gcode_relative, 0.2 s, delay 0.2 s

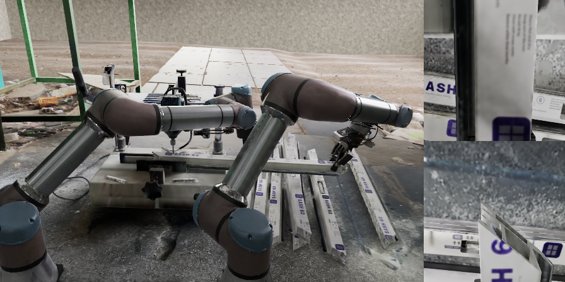R 555 -691 145, -1 44 -90, -100 0 1, 41. L 556 -349 157, 0 -16 -99, 100 0 0, 42. Camera -765 -224 772, 93 2 -37, 3 -100 1

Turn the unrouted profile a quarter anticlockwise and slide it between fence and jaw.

T1 G91 G1 X-0.2 Y11.2 Z-0.2 A0.6 B0.1 C0.1 S1.3
T2 G91 G1 X-0.4 Y11.5 Z-0.2 A3.0 B-0.2 C0.0 S1.7
